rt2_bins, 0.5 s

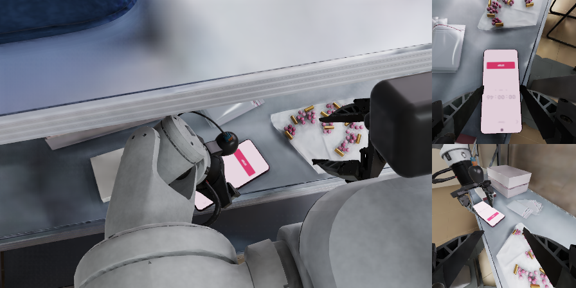R 297 -77 105, 38 73 -57, 89 -46 0, 82. L 299 95 18, 15 -36 -92, -93 -37 -1, 75. Camera -30 170 947, 39 -7 -92, -19 -98 0

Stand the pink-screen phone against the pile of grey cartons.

0 128 128 128 128 128 128 1 118 138 149 145 79 99 150
